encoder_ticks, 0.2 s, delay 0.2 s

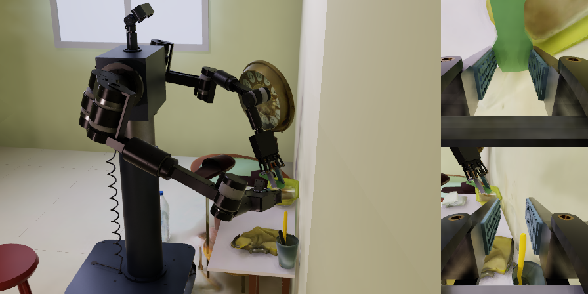R joints -19 22 -51 -7 -82 66, 541 -424 269, 36 90 -26, 93 -34 11, 26. L joints 11 87 -56 107 -55 -12, 561 -24 127, 37 -32 -87, 69 72 4, 33. Camera 525 -1775 909, -10 93 -34, 99 11 0
1829,2295,1464,1967,1121,2803,26,2171,3041,1413,3262,1420,1914,33

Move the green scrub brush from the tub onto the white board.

1829,2296,1460,1966,1125,2805,28,2266,3183,1472,3437,1519,1815,0
